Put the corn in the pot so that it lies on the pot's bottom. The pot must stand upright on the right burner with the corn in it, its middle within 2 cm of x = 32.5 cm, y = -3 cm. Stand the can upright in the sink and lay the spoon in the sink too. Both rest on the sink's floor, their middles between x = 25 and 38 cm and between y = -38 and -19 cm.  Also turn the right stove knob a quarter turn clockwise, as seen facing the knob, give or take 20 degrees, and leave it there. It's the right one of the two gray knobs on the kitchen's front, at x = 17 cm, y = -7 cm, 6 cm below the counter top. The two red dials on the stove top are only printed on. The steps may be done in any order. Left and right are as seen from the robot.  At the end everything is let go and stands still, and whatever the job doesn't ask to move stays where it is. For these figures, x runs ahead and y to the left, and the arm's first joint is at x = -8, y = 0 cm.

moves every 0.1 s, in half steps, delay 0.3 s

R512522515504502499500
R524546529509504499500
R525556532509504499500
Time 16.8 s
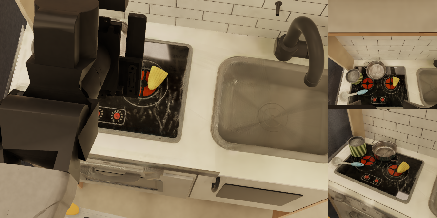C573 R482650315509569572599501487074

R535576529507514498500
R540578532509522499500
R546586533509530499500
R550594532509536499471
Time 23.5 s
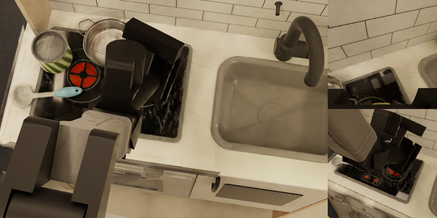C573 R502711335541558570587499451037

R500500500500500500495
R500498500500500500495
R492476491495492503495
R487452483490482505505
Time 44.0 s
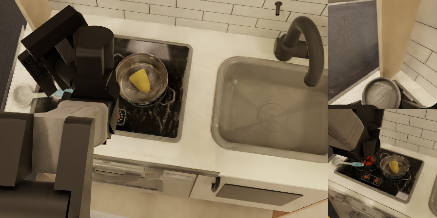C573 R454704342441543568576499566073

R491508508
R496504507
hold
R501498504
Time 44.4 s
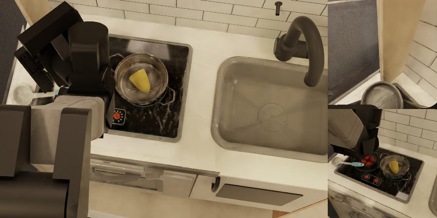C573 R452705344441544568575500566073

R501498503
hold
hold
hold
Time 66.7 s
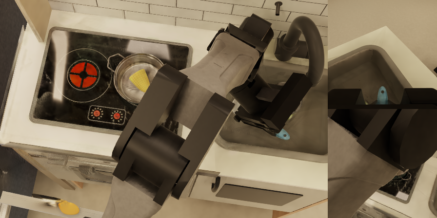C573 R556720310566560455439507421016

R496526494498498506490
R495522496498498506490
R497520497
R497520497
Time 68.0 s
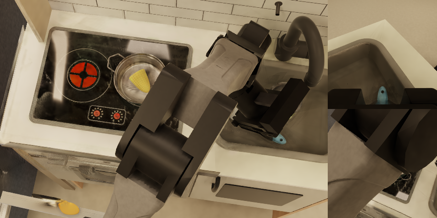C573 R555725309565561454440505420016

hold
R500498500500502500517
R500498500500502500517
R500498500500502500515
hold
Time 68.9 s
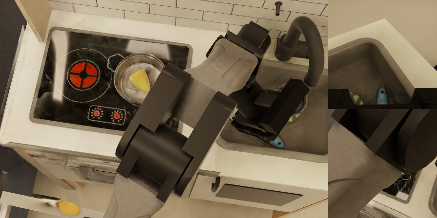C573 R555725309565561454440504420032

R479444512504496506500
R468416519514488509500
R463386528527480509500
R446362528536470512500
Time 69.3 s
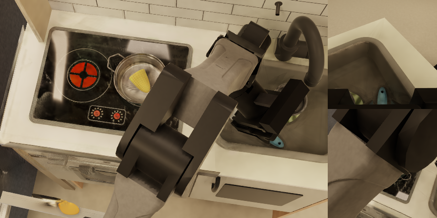C573 R554725309564562454439503421032

R434360533544464515500
R419382521543460517500
R411402506540458518500
R413426489536460519500
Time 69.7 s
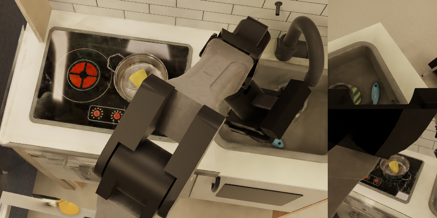C573 R548712307561570463444506418032

R421438484532464517500
R436448489529470514500
R437454485527470513468
R433460479527468513468
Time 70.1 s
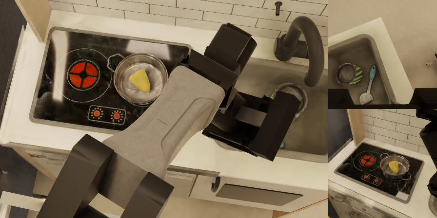C573 R534698303557581485455515412032

R435462474525470513483
R434468469523470512500
R431474466523470514500
R427482460520468515500
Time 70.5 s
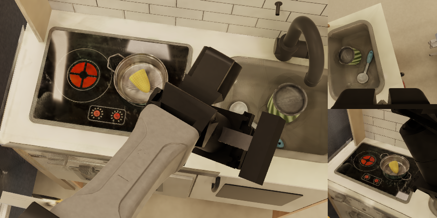C573 R523693298549587501465521409000

R423490459525464515500
R419498460527460513500
R434502469524466510500
R440518484525466508500
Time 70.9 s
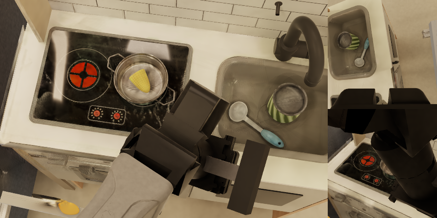C573 R513689291541590515473528408000

R443534493527464509500
R451534494523468506500
R469546504521470505500
R487552521523472501500
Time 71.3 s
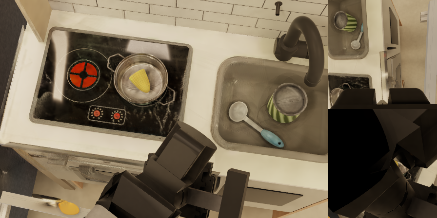C573 R503692284529591529482535408000

R498550525522478499500
R505554529515486494500
R515546537515494488500
R523542539514498484500
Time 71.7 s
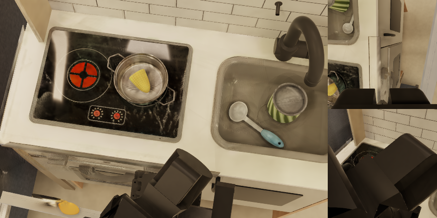C573 R497701282517592536488538408000

R519526530514500484500
R517520525511500487500
R515518518508500488500
R511524512503498491500
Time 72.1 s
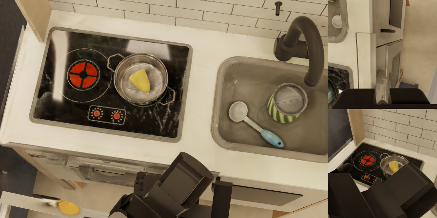C573 R496710284514592537489539409000

R504524506503498492500
R504520506503498492500
R503518505503498492500
R503516505503496492500
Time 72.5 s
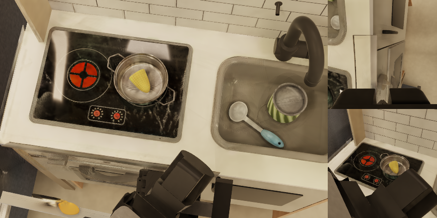C573 R497714286515591538489540409000

R503518503503496492500
R501514503503496492500
R501508503503496491500
R503502503503496491500
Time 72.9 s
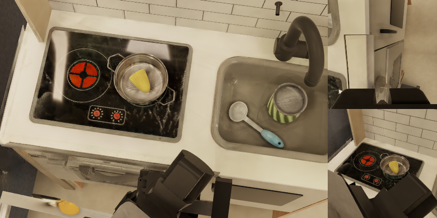C573 R497717286514592538489539409000

R503502503503498491500
R502502501503498491500
R502502501503498492500
R503500499501498492500
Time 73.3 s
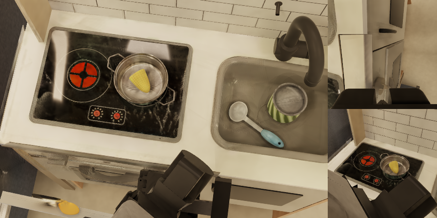C573 R497719286514592538490539409000

R509504503502500494500
R511508506502500494500
R509514505
R508518503
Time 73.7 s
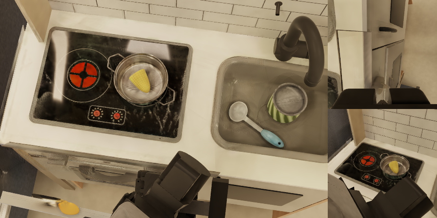C573 R497719286515591538491540409000

R506520502
R506514502
R504508499
R504504499
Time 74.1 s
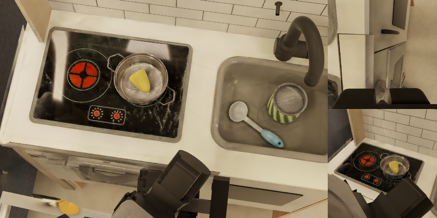C573 R498721287516591539492541409000

R501504498
R499504496
R500506494
R498506493
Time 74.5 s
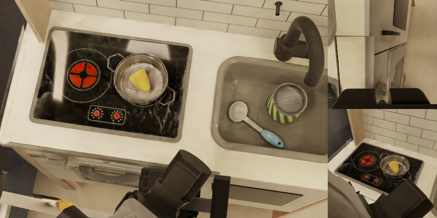C573 R498722288517590540492542409000

R497504495
hold
hold
hold
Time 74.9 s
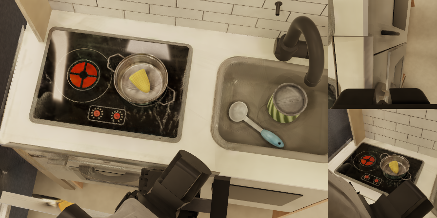C573 R498722288516590539492541409000

R506504502501500498500
R509508505
R513510504500502494500
R518510504499502491500
R521508505499502489500
R520510505501502492500
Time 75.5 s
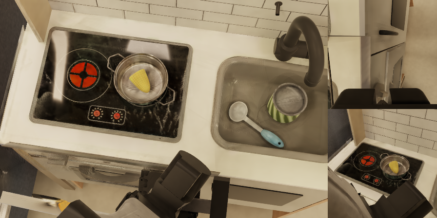C573 R498723287516591539491540409000

R513512504
R508514507
R498514506502498501500
R494514506503496505500
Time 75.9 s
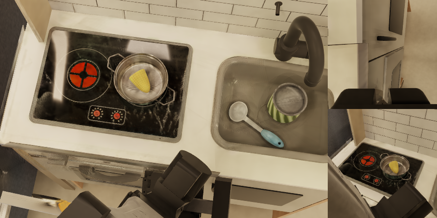C573 R501725287521591536491539408000

R492508506503496505500
R489504507503496505500
R489500507504496506500
R489500507504496506500
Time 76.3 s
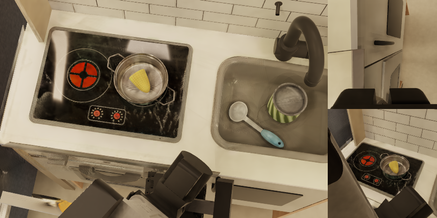C573 R502728287523591535491538408000

R489500507504496506500
R489498507503496505500
R489498507504496506500
R489498507504496506500
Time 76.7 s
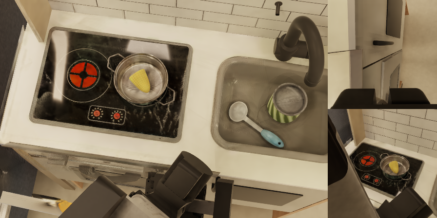C573 R502728287523591535491538408000

R489498507503496505500
R489498507503496505500
R490498505503496505500
R490498505503496505500
R492498506503498505500
R492498506
R492498506
R494498504
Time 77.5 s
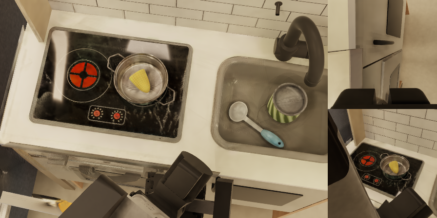C573 R502729287523591535492538408000

R494498504
R494498504
R494498504
R496498505
R496498505
R496498505
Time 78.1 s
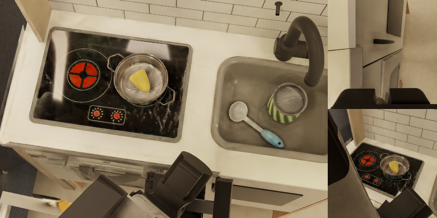C573 R502729287522591535492538408000

R496498505
R496498505
R496498505
R506488500499498502500
R516478495497496501500
R509456486497494503500
R505436479496496501500
R506412464493500496500
R508404446489504494500
R486414423490508499500
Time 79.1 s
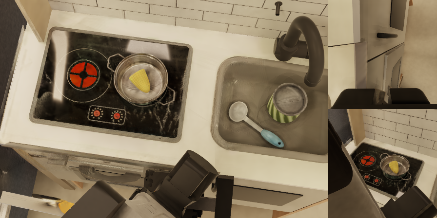C573 R499725288513591539493540409000

R461432409492512506500
R448450417499516497540
R444464428506522487540
R467492442503524486536
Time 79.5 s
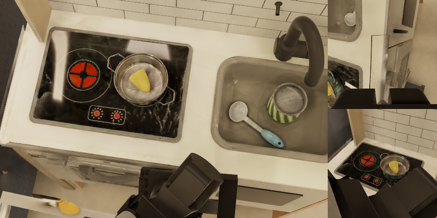C573 R497706287511587548494549413000

R493512458498524489514
R517528463487524494500
R522534465483522494500
R525530469484520492500
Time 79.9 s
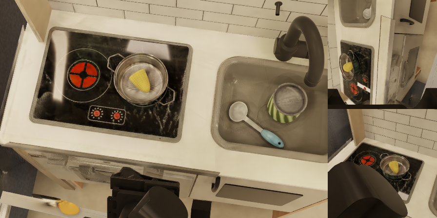C573 R488695281516578560495562421045

R528526474485520489500
R528526474485520489500
R530524474486518487500
R532518479486516487500
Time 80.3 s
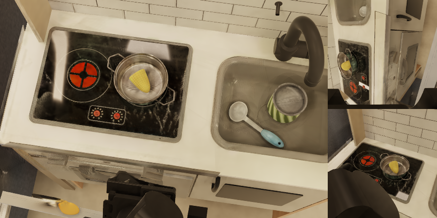C573 R486696280514579559492561421044

R531514483487514487500
R526510486489512488500
R520508490492508491500
R515506492494506494500
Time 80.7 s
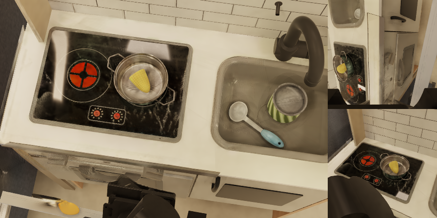C573 R487698278517581557490559420044

R508504496
R503502499
hold
hold
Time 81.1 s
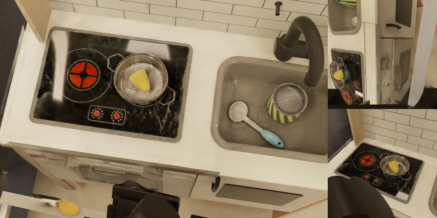C573 R489699277522582553489556418044

hold
hold
hold
hold
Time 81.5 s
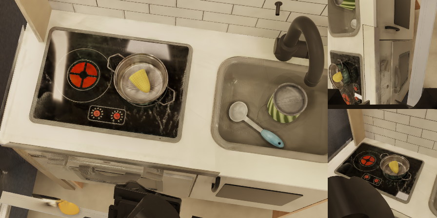C573 R490700277524582552488555418044

hold
hold
hold
hold
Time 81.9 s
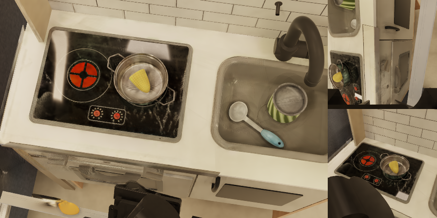C573 R490700277524582552488555418044

hold
hold
hold
hold
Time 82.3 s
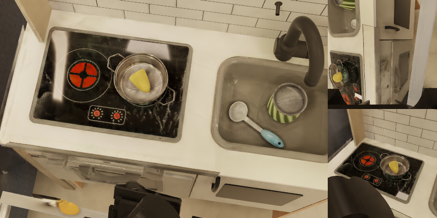C573 R490700277524582552488555418044

done
